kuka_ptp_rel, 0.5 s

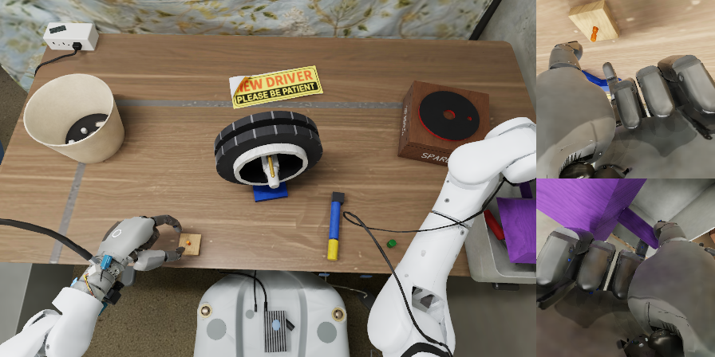R joints -35 10 25 -99 -138 -42 69, 472 -551 134, -1 -2 -100, 6 100 -2, 15, tips -32 -160 231, -31 -184 232, -9 -152 134, 12 -153 130, 32 -156 123. L joints 112 66 -7 -132 12 13 18, 352 207 64, 11 -46 -88, 97 25 0, 33, tips -55 147 228, -54 192 229, -23 155 128, -2 156 126, 18 165 120. Camera 163 4 823, 41 0 -91, 0 -100 0

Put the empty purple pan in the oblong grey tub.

R: PTP_REL {A1 0.54, A2 0.96, A3 0.62, A4 4.46, A5 -0.31, A6 -1.75, A7 -3.05}
R: GRIP(0.0)
L: PTP_REL {A1 -6.80, A2 -0.24, A3 7.92, A4 2.94, A5 1.16, A6 0.05, A7 1.12}
L: GRIP(35.6)
